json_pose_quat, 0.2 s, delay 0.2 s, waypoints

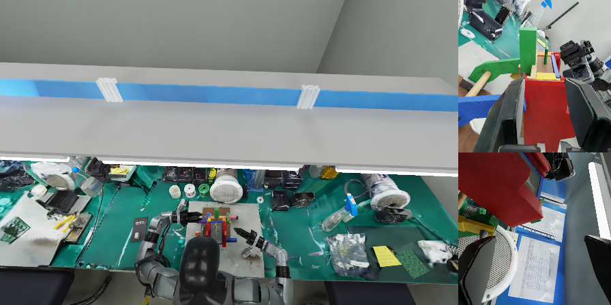R 240 -102 188, 42 91 -1, -27 13 95, 71. L 284 80 189, 12 -99 -2, -79 -10 61, 33. Camera -48 -66 1090, 64 3 -76, 7 -100 2
{"right": {"position": [0.240, -0.102, 0.188], "rotation": [0.251, 0.045, 0.709, 0.658], "gripper": 0.071}, "left": {"position": [0.284, 0.080, 0.189], "rotation": [0.609, 0.657, -0.277, 0.347], "gripper": 0.033}}

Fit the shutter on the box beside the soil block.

{"right": {"rotation": [0.251, 0.045, 0.709, 0.657], "gripper": 0.072}, "left": {"position": [0.281, 0.138, 0.175], "rotation": [0.526, 0.712, -0.253, 0.391], "gripper": 0.038}}
